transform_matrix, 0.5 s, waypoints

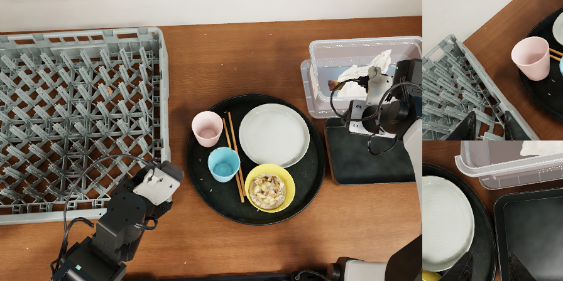R 346 -299 164, 41 14 -90, -12 -97 -20, 27. L 244 130 209, 87 -26 -41, -45 -77 -45, 23. Camera 28 28 885, 37 -1 -93, -5 -100 0
right matrix: 0.902 -0.118 0.415 0.346 -0.190 -0.972 0.136 -0.299 0.387 -0.201 -0.900 0.164; gripper: 0.027
left matrix: 0.195 -0.446 0.874 0.244 -0.578 -0.772 -0.265 0.130 0.792 -0.454 -0.408 0.209; gripper: 0.023

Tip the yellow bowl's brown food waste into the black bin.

right matrix: 0.926 0.277 0.256 0.240 0.195 -0.932 0.304 -0.196 0.323 -0.232 -0.918 0.135; gripper: 0.028
left gripper: 0.022
